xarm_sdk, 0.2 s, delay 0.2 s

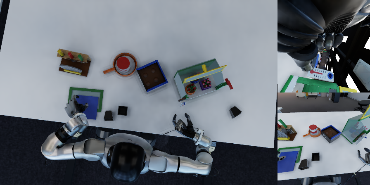R 219 -207 62, 95 29 7, 29 -96 3, 39, tips -14 -71 135, -14 -123 132, 0 -81 80, 14 -82 76, 29 -85 72. L 193 267 44, 46 -27 -85, 45 89 -4, 44, tips -9 64 136, -12 121 133, -1 80 80, 14 84 74, 31 84 74. Camera 85 -33 1461, 14 3 -99, 20 -98 0
right.set_servo_cartesian([219.0, -207.5, 62.1, 22.6, -85.5, 174.6])
right.set_gripper_position(357)
right.move_thumb(-13.7, -70.8, 135.3)
right.move_index(-13.8, -122.9, 132.4)
right.move_middle(-0.1, -80.9, 80.2)
right.move_ring(14.2, -82.1, 75.8)
right.move_little(29.0, -84.7, 72.4)
left.set_servo_cartesian([193.0, 266.6, 43.8, -177.3, 31.8, 155.0])
left.set_gripper_position(425)
left.move_thumb(-9.4, 64.2, 136.1)
left.move_index(-11.7, 121.2, 133.2)
left.move_middle(-0.5, 80.4, 79.5)
left.move_ring(14.3, 83.6, 74.0)
left.move_little(30.7, 84.2, 74.4)

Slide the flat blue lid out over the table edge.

right.set_servo_cartesian([219.2, -207.5, 62.3, 22.4, -85.5, 174.8])
right.set_gripper_position(373)
right.move_thumb(-13.4, -71.6, 135.1)
right.move_index(-13.6, -122.3, 132.4)
left.set_servo_cartesian([193.1, 265.1, 44.5, -177.8, 32.0, 154.1])
left.set_gripper_position(477)
left.move_thumb(-9.4, 64.3, 136.1)
left.move_index(-11.7, 121.1, 133.2)
left.move_ring(14.3, 83.6, 74.1)
